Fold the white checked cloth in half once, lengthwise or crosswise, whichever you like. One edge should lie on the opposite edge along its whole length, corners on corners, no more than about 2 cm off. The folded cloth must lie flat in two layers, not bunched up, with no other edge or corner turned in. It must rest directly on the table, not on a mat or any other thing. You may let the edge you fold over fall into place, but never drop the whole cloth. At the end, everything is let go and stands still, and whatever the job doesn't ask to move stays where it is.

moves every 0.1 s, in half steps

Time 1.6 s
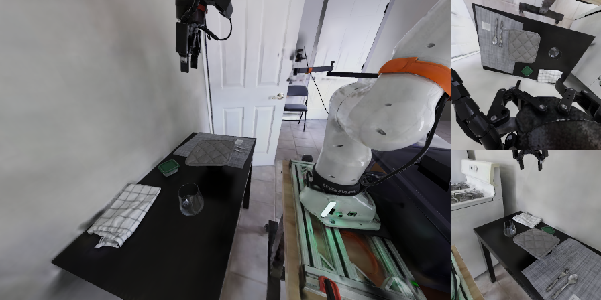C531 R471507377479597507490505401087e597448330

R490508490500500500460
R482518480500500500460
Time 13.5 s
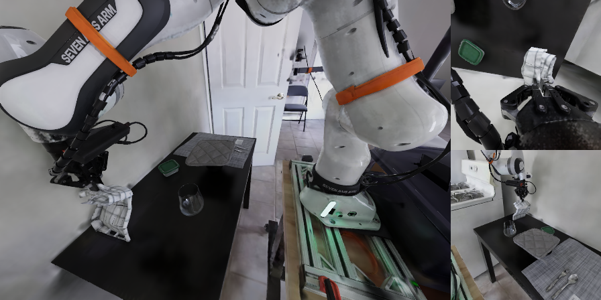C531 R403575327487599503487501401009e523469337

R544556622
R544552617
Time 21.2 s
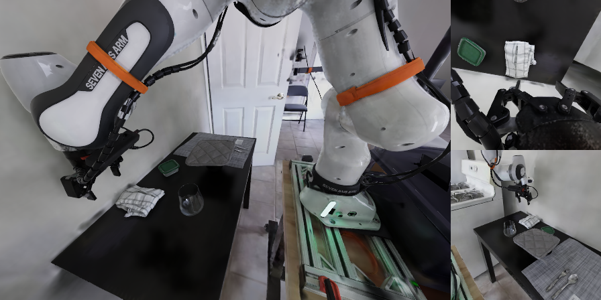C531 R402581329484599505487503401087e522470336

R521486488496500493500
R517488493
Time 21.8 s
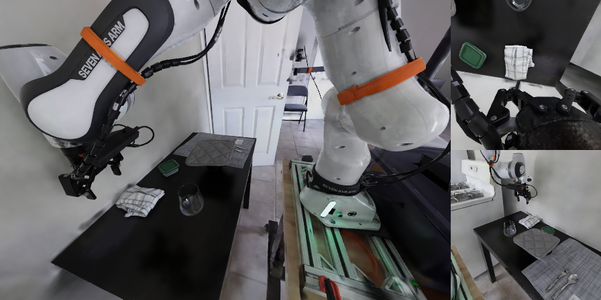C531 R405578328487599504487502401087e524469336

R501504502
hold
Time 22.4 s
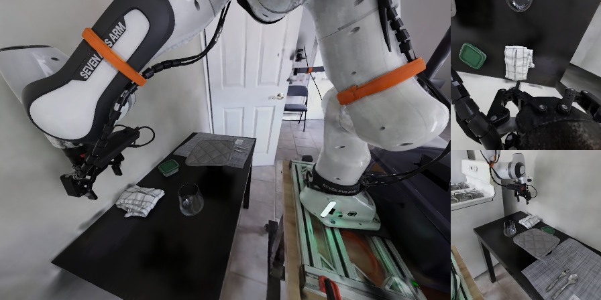C531 R405579328488599504487502401087e524469336

hold
hold
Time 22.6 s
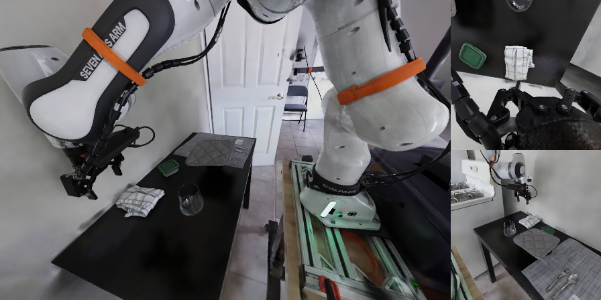C531 R405579328488599504487502401087e524469336

hold
hold
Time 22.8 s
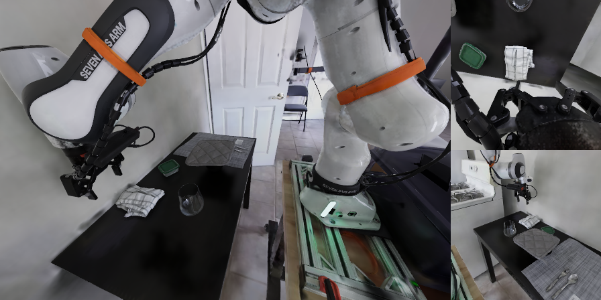C531 R405579328488599504487502401087e524469336

hold
hold
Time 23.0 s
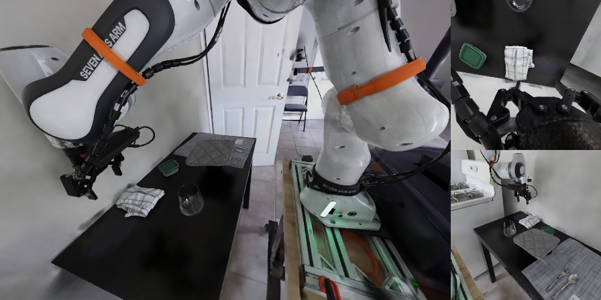C531 R405579328488599504487502401087e524469336

hold
hold
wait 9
done
